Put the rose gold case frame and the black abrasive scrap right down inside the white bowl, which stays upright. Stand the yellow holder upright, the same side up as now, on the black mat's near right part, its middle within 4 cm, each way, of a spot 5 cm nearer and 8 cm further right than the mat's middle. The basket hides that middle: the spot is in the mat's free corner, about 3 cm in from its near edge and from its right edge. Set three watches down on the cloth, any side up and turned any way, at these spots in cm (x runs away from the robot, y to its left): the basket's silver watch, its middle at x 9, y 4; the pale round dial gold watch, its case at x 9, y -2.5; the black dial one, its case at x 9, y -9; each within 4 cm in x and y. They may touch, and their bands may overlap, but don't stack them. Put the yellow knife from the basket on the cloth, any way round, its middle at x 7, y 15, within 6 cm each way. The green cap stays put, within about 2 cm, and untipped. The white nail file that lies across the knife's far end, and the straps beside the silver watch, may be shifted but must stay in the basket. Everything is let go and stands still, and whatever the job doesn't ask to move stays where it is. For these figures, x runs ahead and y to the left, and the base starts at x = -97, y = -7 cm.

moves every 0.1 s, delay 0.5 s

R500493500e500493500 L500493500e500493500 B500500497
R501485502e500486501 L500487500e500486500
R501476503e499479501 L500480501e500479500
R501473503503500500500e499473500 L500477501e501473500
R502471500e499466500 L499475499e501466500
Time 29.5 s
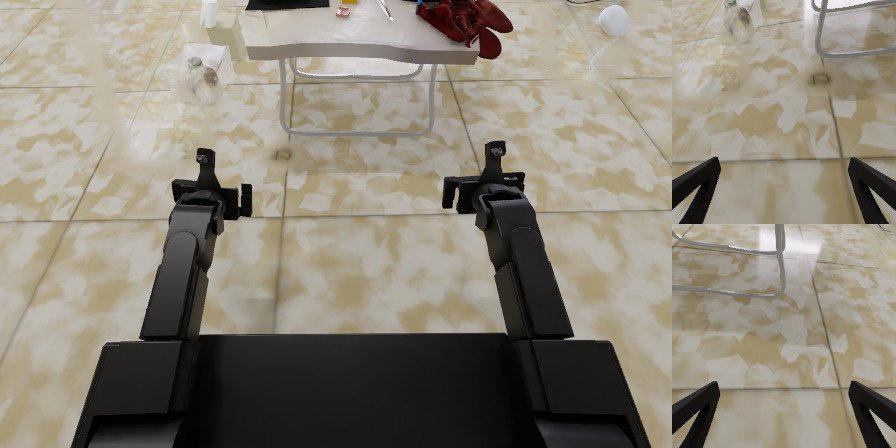C560 R571627352508551586599488498099e577607233 L436631351490554583599515502099e432607233

R502464501e499460501 L499466500e500460500
R502460502e499456501 L499461500e501456500
R501455503e499452501 L499458501e501452499
R502455503e499448500 L499458501e501448499
R501455503e497445499 L499459501e502444499
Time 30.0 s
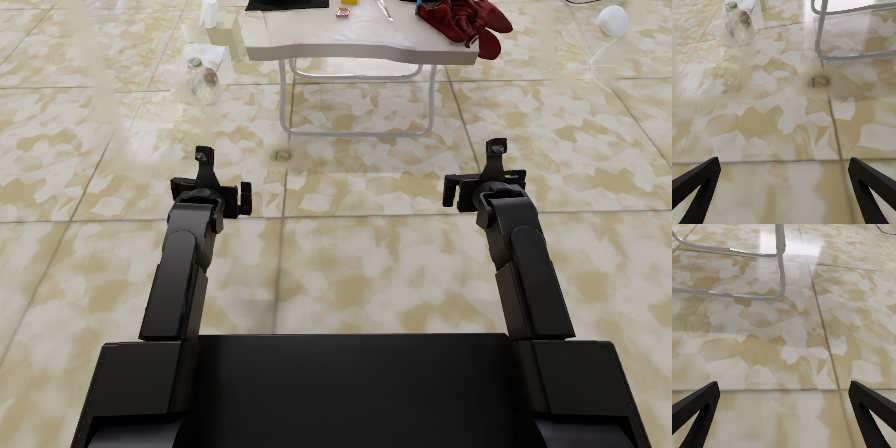C560 R570625351507551586599488499099e577606233 L436630350490555583599515502099e432606233

R502454503e496441499 L499458502e503441499
R501453504e495437499 L499458502e504437499
R502459504503500500500e494440499 L499464503e505440499
R501459505503500500500e493437499 L499463503e507437499
R502464504e492440499 L499469502e508440499
